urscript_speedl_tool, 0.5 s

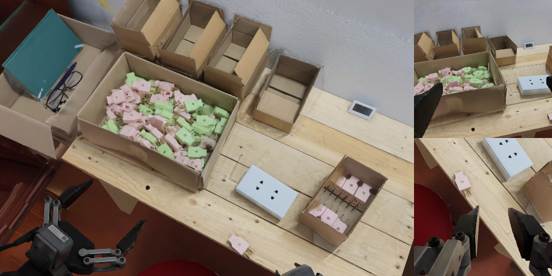R 132 701 84, -11 81 58, 91 -16 39, 33. L -133 606 178, 57 30 77, 80 0 -60, 100. Camera 837, 0 91 42, 100 0 0

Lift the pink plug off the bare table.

speedl(in_tool([0.028, -0.053, 0.114, 0.36, -0.44, -0.38]), a=5) # right
rq_move(171) # right
speedl(in_tool([0.000, 0.000, 0.000, 0.00, 0.00, 0.00]), a=5) # left
rq_move(0) # left
